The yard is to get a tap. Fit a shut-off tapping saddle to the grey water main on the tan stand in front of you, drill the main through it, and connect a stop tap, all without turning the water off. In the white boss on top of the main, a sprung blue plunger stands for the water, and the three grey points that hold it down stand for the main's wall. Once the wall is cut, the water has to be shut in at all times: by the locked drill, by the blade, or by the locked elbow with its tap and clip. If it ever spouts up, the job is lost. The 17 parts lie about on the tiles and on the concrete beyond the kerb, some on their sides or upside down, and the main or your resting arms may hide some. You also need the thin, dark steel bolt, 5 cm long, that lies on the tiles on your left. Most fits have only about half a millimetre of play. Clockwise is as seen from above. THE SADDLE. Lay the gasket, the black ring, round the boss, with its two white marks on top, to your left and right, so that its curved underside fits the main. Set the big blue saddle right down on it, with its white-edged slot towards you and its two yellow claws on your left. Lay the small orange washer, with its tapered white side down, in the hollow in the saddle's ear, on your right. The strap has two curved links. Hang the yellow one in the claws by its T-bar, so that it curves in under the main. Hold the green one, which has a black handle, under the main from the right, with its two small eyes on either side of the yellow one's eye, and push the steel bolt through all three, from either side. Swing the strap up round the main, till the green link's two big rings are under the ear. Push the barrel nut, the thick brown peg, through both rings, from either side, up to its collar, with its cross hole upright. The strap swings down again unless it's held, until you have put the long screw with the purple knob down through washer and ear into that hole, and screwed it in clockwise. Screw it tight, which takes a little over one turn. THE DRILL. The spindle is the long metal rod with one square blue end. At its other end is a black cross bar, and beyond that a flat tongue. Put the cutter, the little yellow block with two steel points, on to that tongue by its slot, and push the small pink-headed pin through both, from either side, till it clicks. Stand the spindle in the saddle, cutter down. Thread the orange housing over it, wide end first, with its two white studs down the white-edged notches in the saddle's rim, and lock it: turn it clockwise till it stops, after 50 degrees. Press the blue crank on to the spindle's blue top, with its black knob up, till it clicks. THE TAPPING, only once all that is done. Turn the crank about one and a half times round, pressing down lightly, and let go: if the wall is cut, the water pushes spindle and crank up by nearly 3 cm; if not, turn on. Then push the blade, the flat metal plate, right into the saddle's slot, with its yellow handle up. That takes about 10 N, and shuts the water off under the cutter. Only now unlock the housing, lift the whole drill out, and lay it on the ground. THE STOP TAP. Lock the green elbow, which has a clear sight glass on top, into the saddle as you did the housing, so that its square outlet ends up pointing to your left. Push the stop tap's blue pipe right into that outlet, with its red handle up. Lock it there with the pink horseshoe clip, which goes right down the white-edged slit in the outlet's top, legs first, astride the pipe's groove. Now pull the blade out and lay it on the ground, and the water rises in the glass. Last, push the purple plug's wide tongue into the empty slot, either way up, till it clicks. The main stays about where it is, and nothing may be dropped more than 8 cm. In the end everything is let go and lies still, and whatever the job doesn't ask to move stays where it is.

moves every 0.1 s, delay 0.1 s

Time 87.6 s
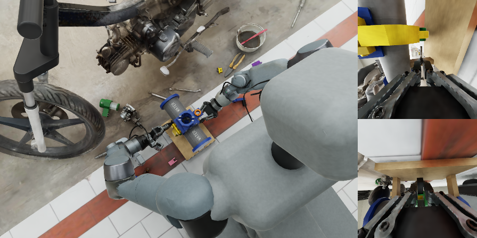C575 R515833332432553449559498419016e619720362 L492826334579524557482597484006e453725262

R497500498
R498499498
R501500501
R503500502
R505500503
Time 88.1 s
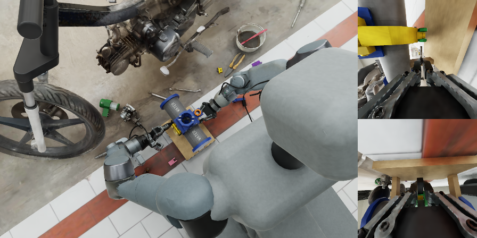C575 R514833331432552449559498419016e618720362 L492826334579524557482597484006e453725262

R505500504
R503500503e498496505
Re497497504
hold
hold
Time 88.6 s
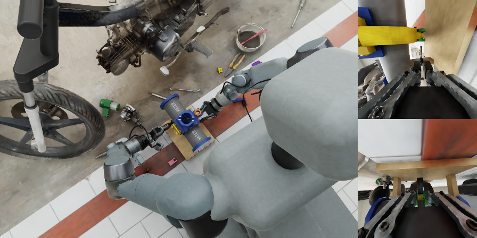C575 R515833333432553449559498419016e618719363 L492826334579524557482597484006e453725262

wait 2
L502500499
L503500498
L504499497
L504499497
L504499497
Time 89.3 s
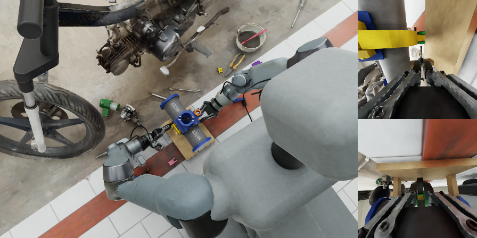C575 R515833333432553449559498419016e618719363 L493826333579524557482597484006e452724261

L504499496
L504499495
L504499495
L504500496
L503499496e502503496
